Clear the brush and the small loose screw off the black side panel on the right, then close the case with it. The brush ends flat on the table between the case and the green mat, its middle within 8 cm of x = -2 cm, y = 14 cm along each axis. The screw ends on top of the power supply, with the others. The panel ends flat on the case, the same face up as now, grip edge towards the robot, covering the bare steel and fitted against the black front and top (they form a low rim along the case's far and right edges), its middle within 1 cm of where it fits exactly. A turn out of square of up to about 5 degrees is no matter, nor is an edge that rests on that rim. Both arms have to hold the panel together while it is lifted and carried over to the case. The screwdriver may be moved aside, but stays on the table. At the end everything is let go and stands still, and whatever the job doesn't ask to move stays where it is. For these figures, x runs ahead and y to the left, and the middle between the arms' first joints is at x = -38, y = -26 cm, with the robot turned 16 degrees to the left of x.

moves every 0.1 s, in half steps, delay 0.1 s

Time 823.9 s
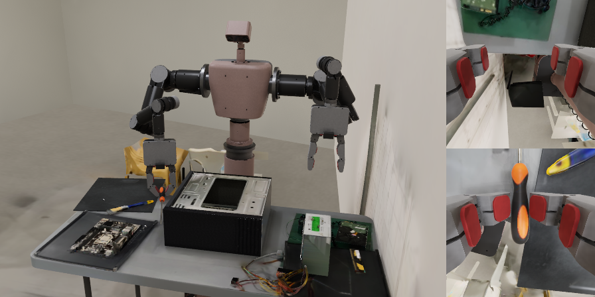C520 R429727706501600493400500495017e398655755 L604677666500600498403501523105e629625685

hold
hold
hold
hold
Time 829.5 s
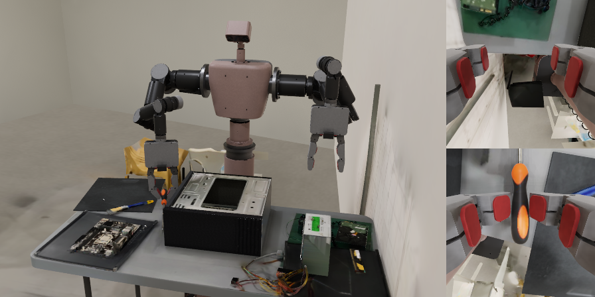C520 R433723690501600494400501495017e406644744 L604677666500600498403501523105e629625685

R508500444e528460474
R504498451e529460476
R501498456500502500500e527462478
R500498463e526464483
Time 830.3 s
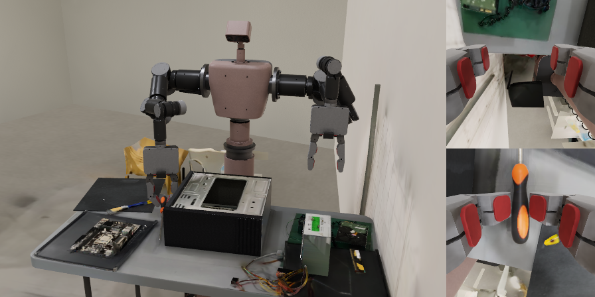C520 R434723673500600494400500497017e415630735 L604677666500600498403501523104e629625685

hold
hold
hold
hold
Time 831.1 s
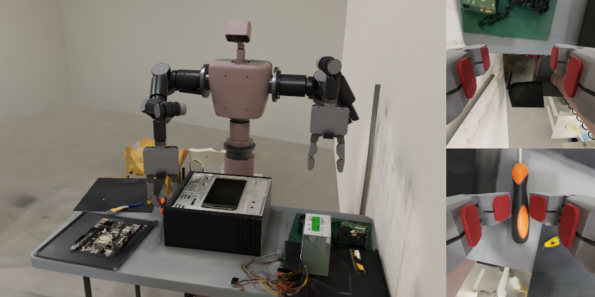C520 R434725672500600493400500498017e416630735 L604677666500600498403501523106e629625685

R501512502500500500533
R501502502500500500533
R500488500500500500513
R500476500500500500506
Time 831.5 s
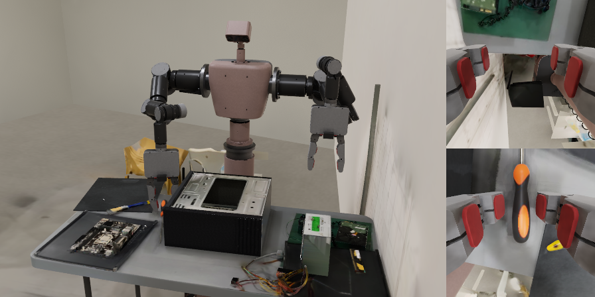C520 R434726672501600493400500497052e416631736 L604677666500600498403501523105e629625685

R499472498
R499472498
R499472498
R500476500500500500506
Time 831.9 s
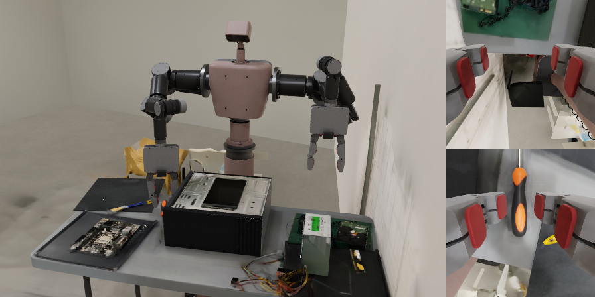C520 R434719672500600493400500497052e416628735 L604677666500600498403501523105e629625685

R500476500500500500540e495478495
R500474500500500500540e495476495
R498472499501500502527
R499472498500500500515
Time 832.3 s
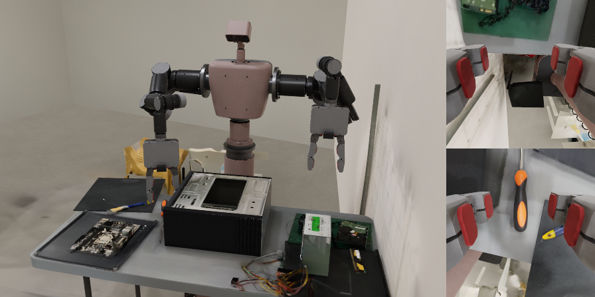C520 R434714672500600493400500498103e415624734 L604677666500600498403501523105e629625685

R499472498
R499472498
R500476500
R500488500
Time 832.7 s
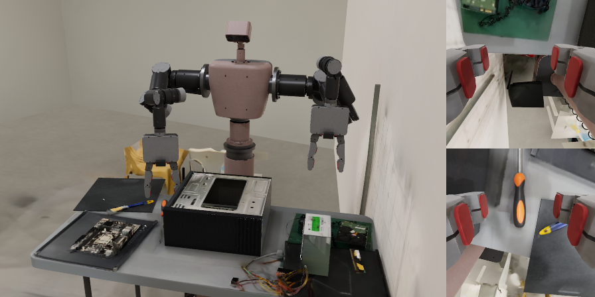C520 R434709672500600493400500497106e415621734 L604677666500600498403501523105e629625685

hold
hold
hold
hold
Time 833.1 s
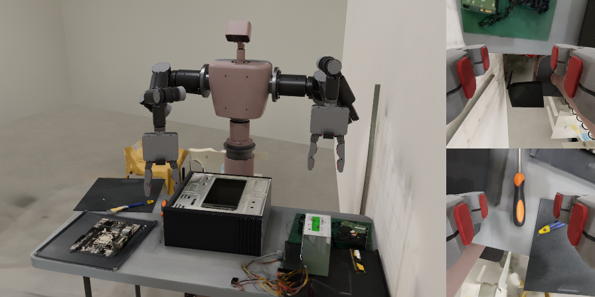C520 R434708672500600493400500497106e415620733 L604677666500600498403501523104e629625685

hold
hold
hold
hold
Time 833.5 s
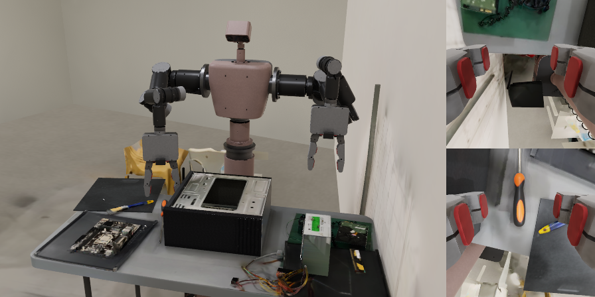C520 R434708672500600493400500497106e415620733 L604677666500600498403501523104e629625685

hold
hold
hold
hold
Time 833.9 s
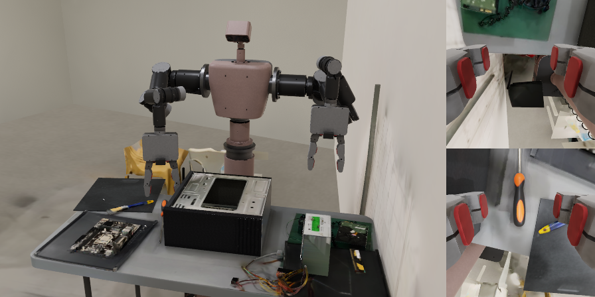C520 R434708672500600493400500497106e415620733 L604677666500600498403501523106e629625685

hold
hold
hold
hold
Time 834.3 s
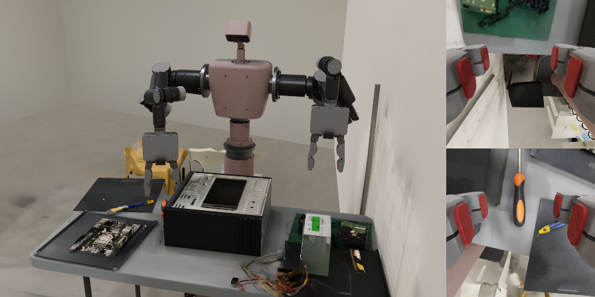C520 R434708672500600493400500497106e415620733 L604677666500600498403501523106e629625685

hold
hold
hold
hold
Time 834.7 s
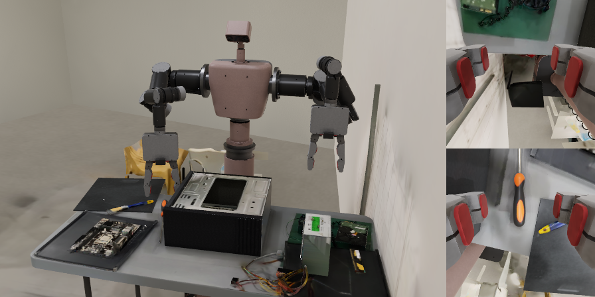C520 R434708672500600493400500497106e415620733 L604677666500600498403501523106e629625685

hold
hold
hold
hold
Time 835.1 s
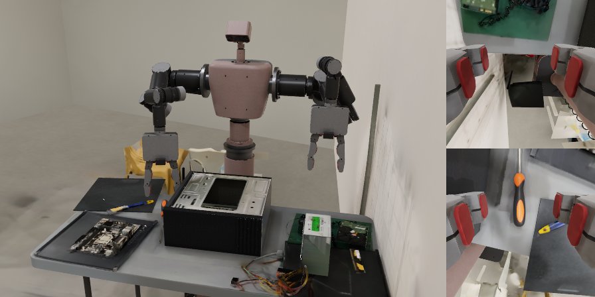C520 R434708672500600493400500497106e415620733 L604677666500600498403501523105e629625685

hold
hold
hold
hold
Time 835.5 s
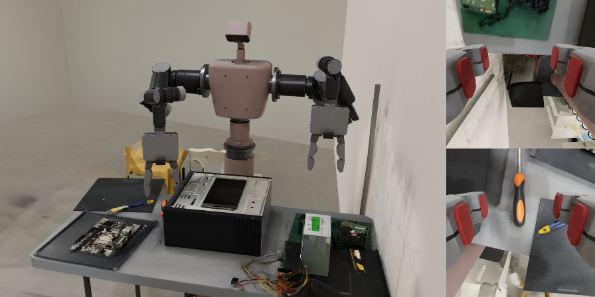C520 R434708672500600493400500497106e415620733 L604677666500600498403501523105e629625685

hold
hold
hold
hold
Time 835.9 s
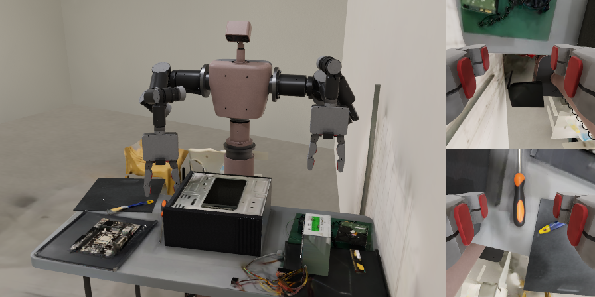C520 R434708672500600493400500497106e415620733 L604677666500600498403501523104e629625685

hold
hold
hold
hold
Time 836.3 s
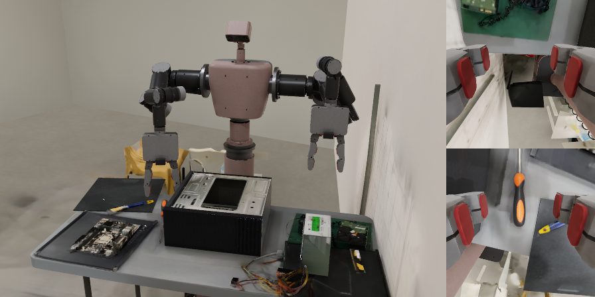C520 R434708672500600493400500497106e415620733 L604677666500600498403501523104e629625685

hold
hold
hold
hold
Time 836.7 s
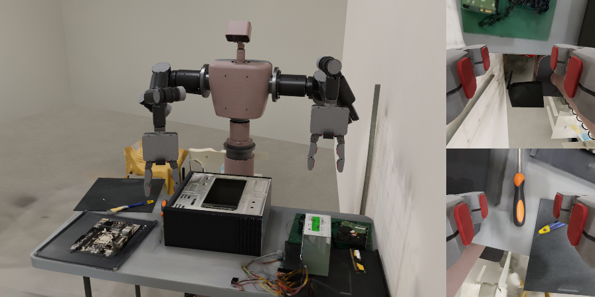C520 R434708672500600493400500497106e415620733 L604677666500600498403501523105e629625685

hold
hold
hold
hold
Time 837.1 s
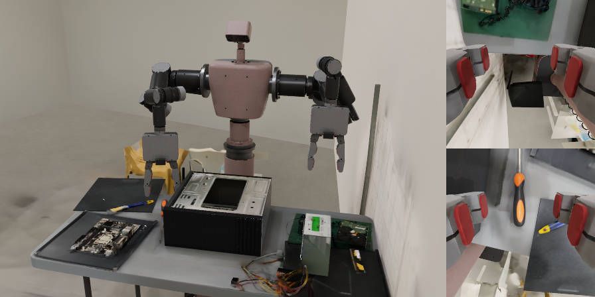C520 R434708672500600493400500497106e415621733 L604677666500600498403501523105e629625685

hold
R498502501499502502500e504504499
R491510498498508507500e508512500
R482518496497514511500e515522502
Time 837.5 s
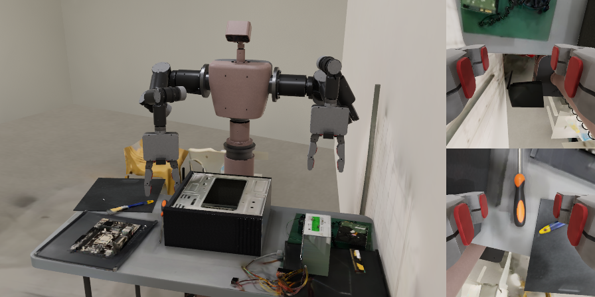C520 R434708672499600492400499499106e416622734 L604677666500600498403501523106e629625685

R474520497494522516500e518536506
R474520495490528517500e521546509
R475518492486532518500e524554512
R479514491481536515500e527558516
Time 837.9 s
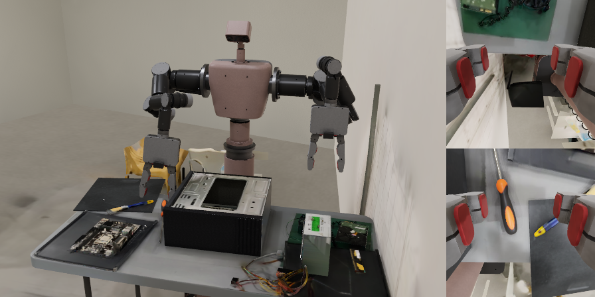C520 R427712670485598488403488519106e420629735 L604677666500600498403501523105e629625685

R481508493476540513500e526562520
R483502492474544511500e529558523
R489496497473544507500e529552523
R492492502474542503500e528548526
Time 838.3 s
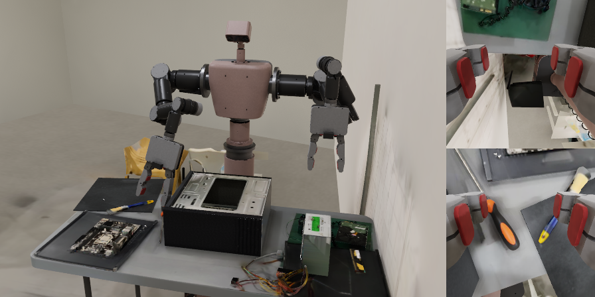C520 R422712668470593478415485551106e426641739 L604677666500600498403501523105e629625685

R493490506475538500500e525542524
R494490508479532497500e520536522
R496494507483526498500e515526517
R497496505489516499500e509514510
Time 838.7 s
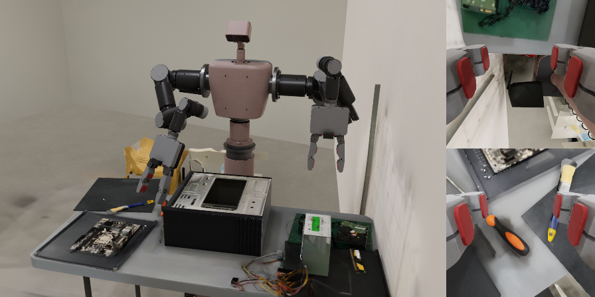C520 R420710669463588471433496574106e431648743 L604677666500600498403501523104e629625685

R501498502496504499500e503506505
hold
hold
hold
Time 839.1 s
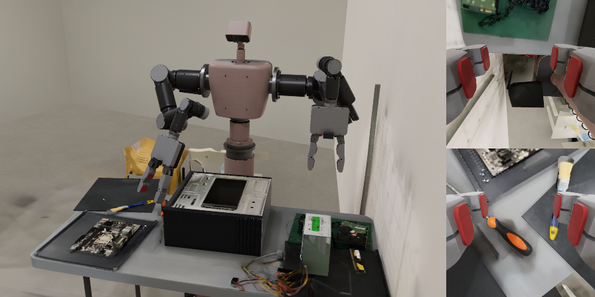C520 R420710670462588470436499577106e432650744 L604677666500600498403501523105e629625685

hold
R492502502500504500500e501502502
R474510505497508505500e500510506
R450520507493514514500e496524516
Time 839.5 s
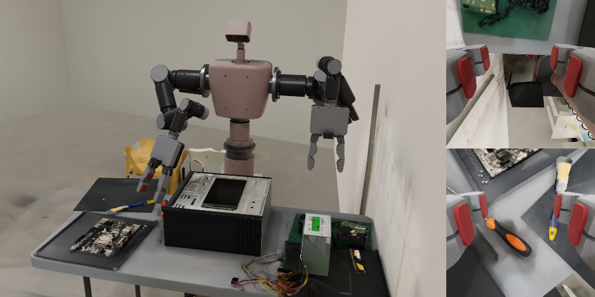C520 R419710670461587470437498578106e432651745 L604677666500600498403501523105e629625685

R431528514491518519500e496532524
R418528520490518523500e496540532
R413526521487518528500e498544538
R415520523484516533500e496546547
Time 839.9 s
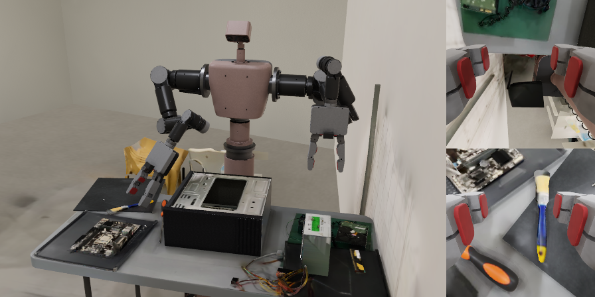C520 R401716673441575470451496587106e431659752 L604677666500600498403501523106e629625685

R424512525482510534500e497548551
R439504520482502534500e495548557
R457500518482498534500e497544559
R479496514481492530500e499538558
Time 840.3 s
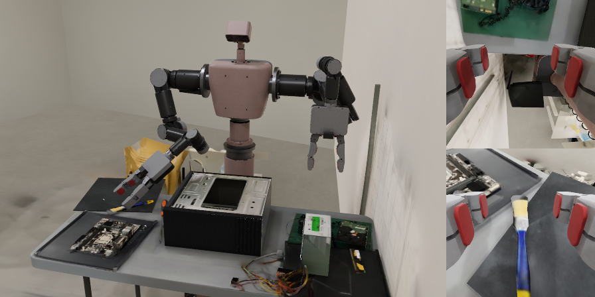C520 R388716677425555464455497589106e430668761 L604677666500600498403501523106e629625685

R498494509482486526500e497534557
R512494507485486521500e499526550
R520496505490486515500e503520541
R519498503493488512500e500514531
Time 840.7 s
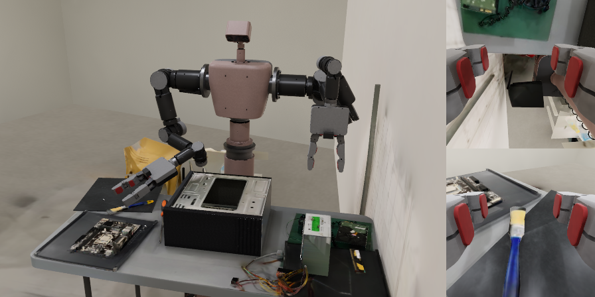C520 R388714678421534449446500584106e430675773 L604677666500600498403501523105e629625685

R513500503496494507500e501508518
R506502500e500502506
hold
hold
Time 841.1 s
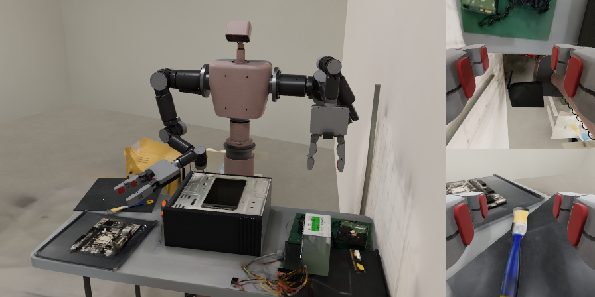C520 R390715678421530447444499583106e430676776 L604677666500600498403501523104e629625685

hold
hold
hold
hold
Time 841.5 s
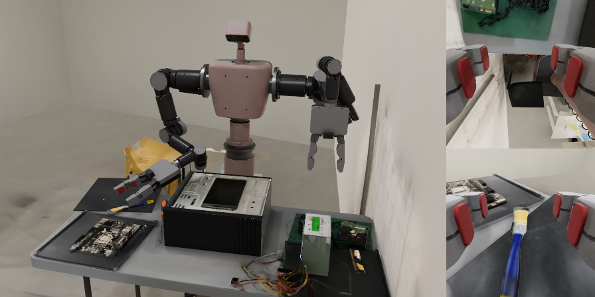C520 R390715678421530447444500583106e430676776 L604677666500600498403501523104e629625685

hold
hold
hold
hold
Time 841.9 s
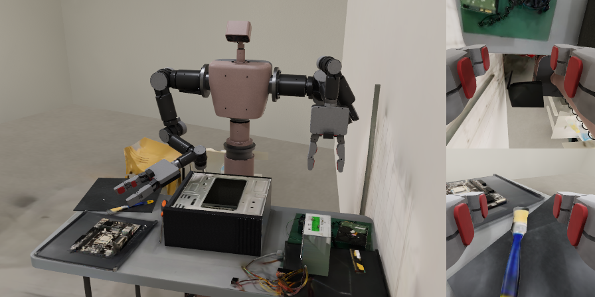C520 R390715678421530446444500583106e430676776 L603677666500600498403501523104e629625685

hold
hold
hold
hold
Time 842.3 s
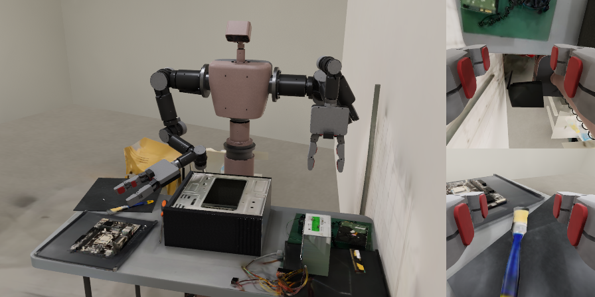C520 R390714678421530446444500583106e430676776 L603677666500600498403501523105e629625685

hold
hold
hold
hold
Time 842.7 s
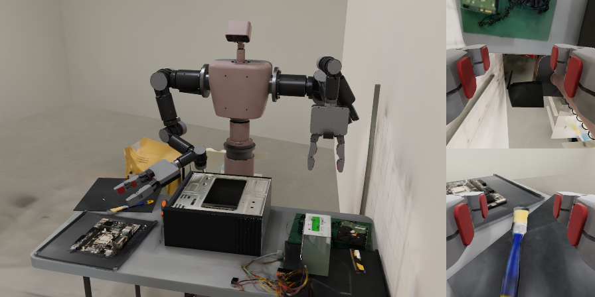C520 R390714678421530446444500583106e430676776 L604677666500600498403501523105e629625685

hold
hold
hold
hold
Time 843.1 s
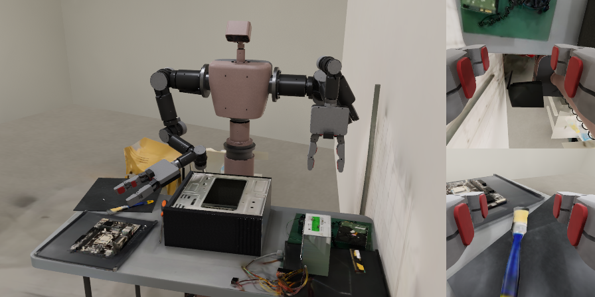C520 R390714678421530446444500583106e430676776 L604677666500600498403501523106e629625685

hold
hold
hold
hold
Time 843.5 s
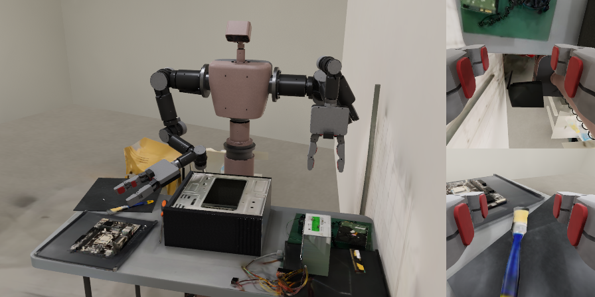C520 R390714678421530446444500583106e430676776 L604677666500600498403501523106e629625685

hold
hold
hold
hold
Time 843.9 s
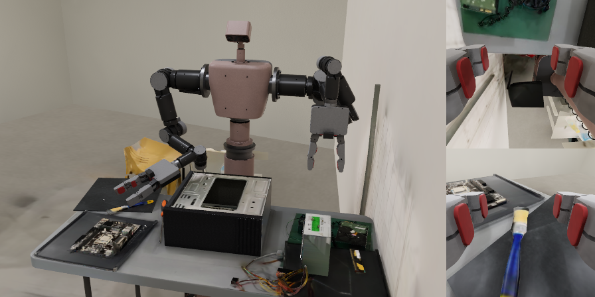C520 R390714678421530446444500583106e430676776 L604677666500600498403501523105e629625685

hold
hold
hold
hold
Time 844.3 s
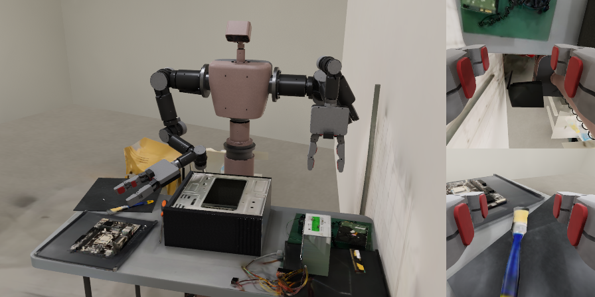C520 R390714678421530446444500583106e430676776 L604677666500600498403501523104e629625685

hold
hold
hold
hold
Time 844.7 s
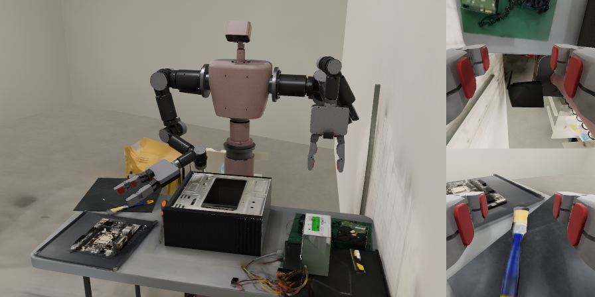C520 R390714678421530446444500583106e430676776 L604677666500600498403501523104e629625685

hold
hold
hold
hold
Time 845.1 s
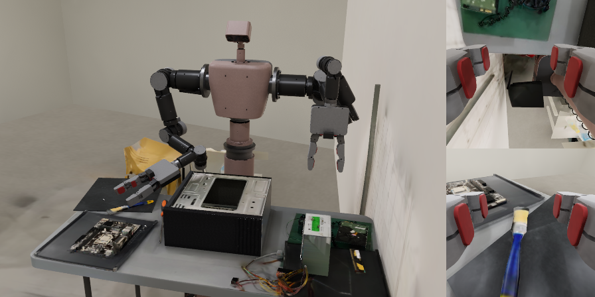C520 R390714678421530446444500583106e430676776 L604677666500600498403501523104e629625685

hold
hold
hold
hold
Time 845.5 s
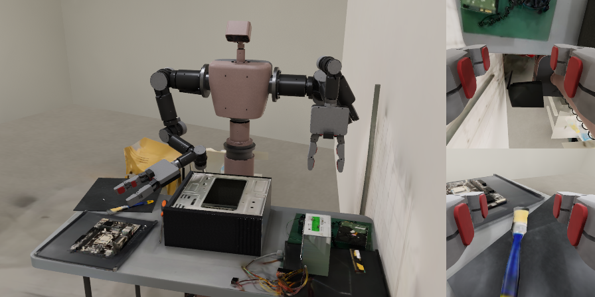C520 R390714678421530446444500583106e430676776 L604677666500600498403501523106e629625685

hold
hold
hold
hold
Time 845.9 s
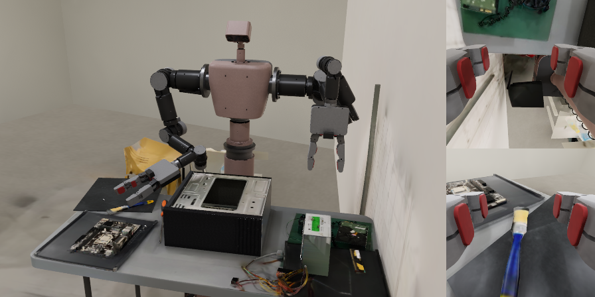C520 R390714678421530446444500583106e430676776 L603677666500600498403501523105e629625685

hold
hold
hold
hold
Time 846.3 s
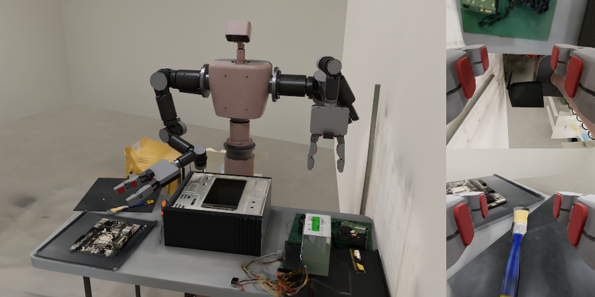C520 R390714678421530446444500583106e430676776 L604677666500600498403501523106e629625685

hold
hold
hold
hold
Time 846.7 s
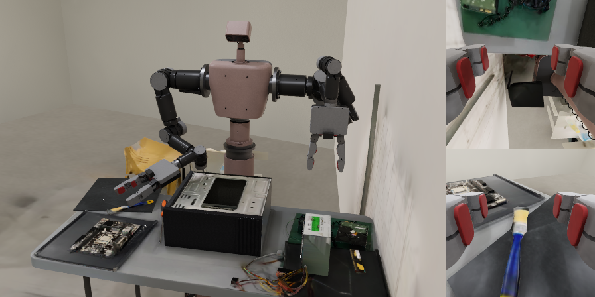C520 R390714678421530446444500583106e430676776 L603677666500600498403501523104e629625685

hold
hold
hold
hold
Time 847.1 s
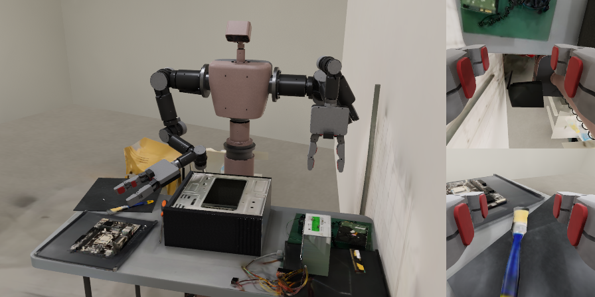C520 R390714678421530446444500583106e430676776 L603677666500600498403501523104e629625685

hold
hold
hold
hold
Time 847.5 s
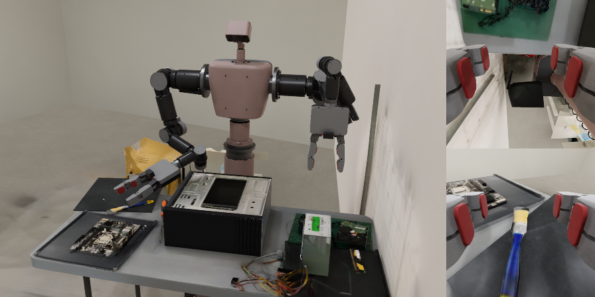C520 R390714678421530446444500583106e430676776 L603677666500600498403501523104e629625685

R502512501500500500460
R502524501500500500460
R502526499500500500491
R502526499e521504515
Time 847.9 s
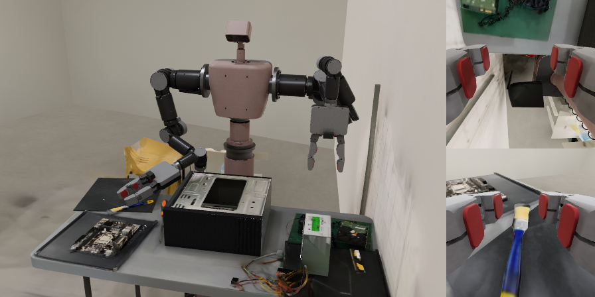C520 R391718678421530446444500583048e432676776 L603677666500600498403501523104e629625685

R502516501500500500507e522504521
R502522506
R502526499
R500526500
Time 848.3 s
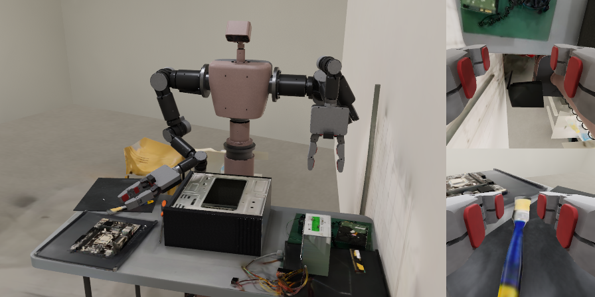C520 R391722678421530446444500583057e434676777 L603677666500600498403501523105e629625685

R500518500
R500508500500498500460
R500502500500500500460
R498500501500500500480
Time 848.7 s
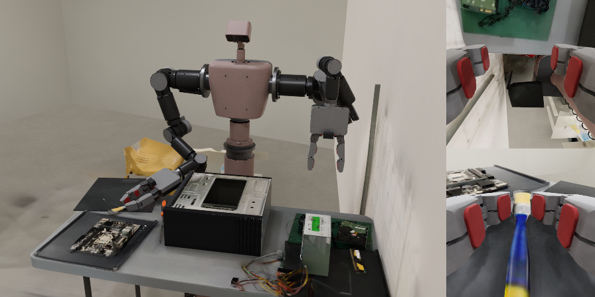C520 R391726678421530446443500582010e435676777 L603677666500600498403501523106e629625685

hold
hold
hold
hold
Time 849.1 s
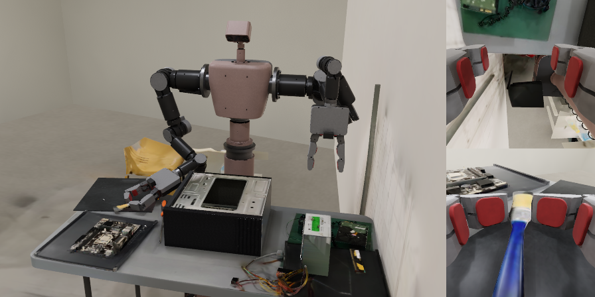C520 R391726678422530446443501582000e435676777 L603677666500600498403501523105e629625685

hold
hold
hold
hold
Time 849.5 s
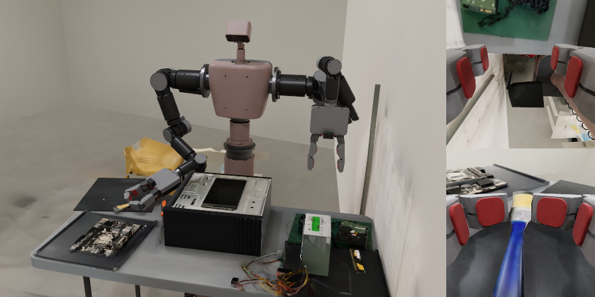C520 R391726678422530446443501582000e435676777 L603677666500600498403501523105e629625685

hold
hold
hold
hold
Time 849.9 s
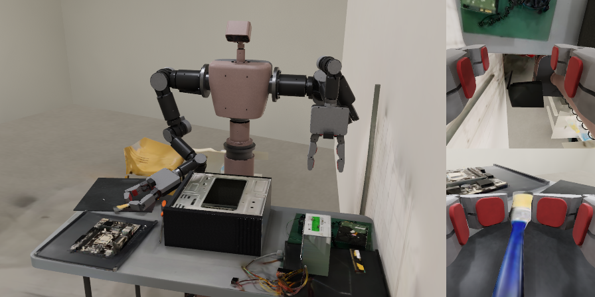C520 R391726678422530446443501582000e435676777 L603677666500600498403501523105e629625685

hold
hold
hold
hold
